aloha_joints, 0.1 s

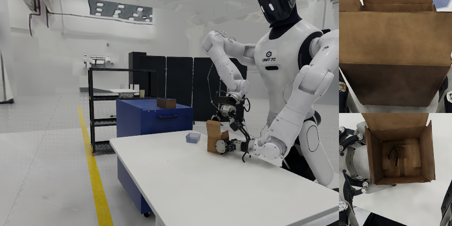R joints 30 -80 -54 -117 80 36 -40, 388 -49 135, 59 18 -78, 26 -97 -3, 96. L joints 15 -79 59 -55 4 -4 63, 408 -23 48, 36 -93 -10, -93 -36 0, 92. Camera 1152 790 377, -48 -86 -16, -88 48 1
[0.258, -1.382, 1.027, -0.962, 0.066, -0.076, 1.096, 0.80, 0.515, -1.394, -0.949, -2.051, 1.389, 0.622, -0.693, 0.83]

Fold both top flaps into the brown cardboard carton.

[0.258, -1.382, 1.027, -0.962, 0.066, -0.076, 1.096, 0.67, 0.495, -1.427, -0.987, -2.003, 1.329, 0.595, -0.661, 0.94]
